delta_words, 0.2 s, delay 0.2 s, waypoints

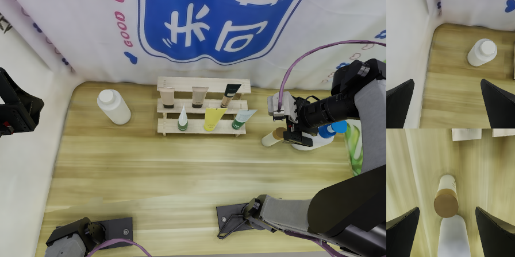R 295 523 177, -44 90 4, 7 0 100, 73. L -310 348 157, -8 55 83, 99 -1 10, 87. Camera 663, 6 95 31, 100 -6 0

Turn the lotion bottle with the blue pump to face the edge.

R right 8 down 2 near 3 tipaway 1 ccw 1 tipright 2 open 1 L right 0 open 1
